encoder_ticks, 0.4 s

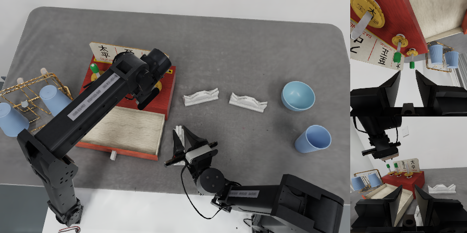R joints 67 88 16 74 37 10, 247 -27 161, 88 47 -2, 46 -86 -20, 32. L joints -36 109 110 -81 -47 94, 387 174 237, 51 53 -68, -78 62 -10, 36. Camera -1 -8 876, 38 0 -92, 5 -100 2
2805,3046,2227,2886,2474,2163,32,1636,3293,3296,1127,1510,3113,36

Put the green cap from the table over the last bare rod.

2805,3046,2227,2886,2474,2163,34,1681,3181,3126,1135,1565,3049,38
